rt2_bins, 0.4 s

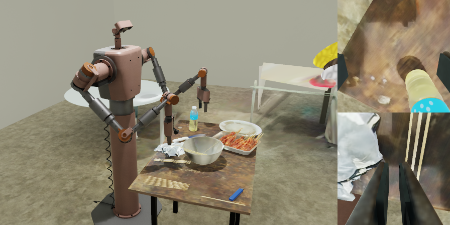R 390 -141 103, 3 2 -100, 26 -96 -1, 8. L 450 426 139, 0 4 -100, 66 -75 -3, 78. Camera 947 -1676 890, -32 88 -34, 94 34 0

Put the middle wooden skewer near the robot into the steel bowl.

0 130 107 88 126 133 116 231 128 128 128 128 128 128 0
